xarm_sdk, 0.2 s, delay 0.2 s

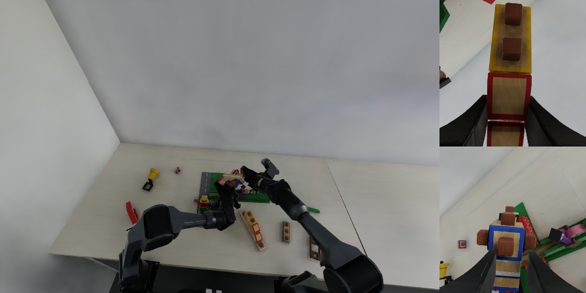R 357 -114 250, 64 32 -70, -30 -73 -61, 27. L 357 -35 175, 93 -12 -36, 34 70 63, 31. Camera -93 -7 906, 69 4 -72, 10 -99 3
right.set_servo_cartesian([357.2, -113.5, 250.5, -139.0, -21.7, -40.3])
right.set_gripper_position(226)
left.set_servo_cartesian([357.2, -35.0, 174.8, 119.9, 43.8, 104.1])
left.set_gripper_position(263)

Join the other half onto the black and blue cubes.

right.set_servo_cartesian([305.6, -135.3, 213.8, -153.8, -26.5, -20.8])
right.set_gripper_position(347)
left.set_servo_cartesian([361.4, -27.7, 166.8, 120.8, 43.1, 106.2])
left.set_gripper_position(0)
